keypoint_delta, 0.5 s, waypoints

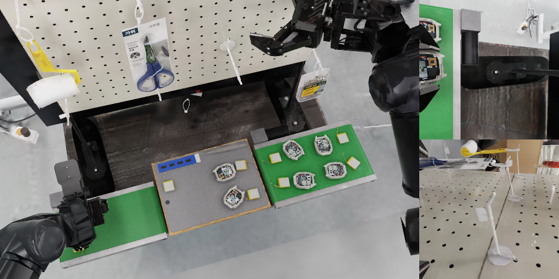R 72 604 518, -94 14 32, 30 -13 95, 107. L -287 1060 303, -12 90 42, 96 0 28, 41. Camera 1198, 0 91 42, 100 0 0

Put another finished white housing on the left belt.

L499528497481501493522501504
